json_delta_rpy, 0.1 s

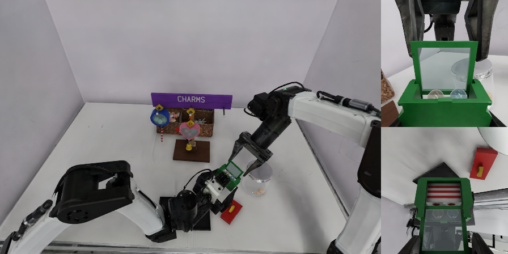R 248 -159 176, -28 55 -79, -67 -70 -25, 52. L 236 -124 110, 72 -69 2, -67 -70 -25, 74. Camera -163 -11 691, 75 0 -67, 2 -100 2

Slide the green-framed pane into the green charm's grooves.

{"right": {"position": {"x": 0.2, "y": 1.8, "z": -3.6}, "grip": 0.52}, "left": {"grip": 0.73}}
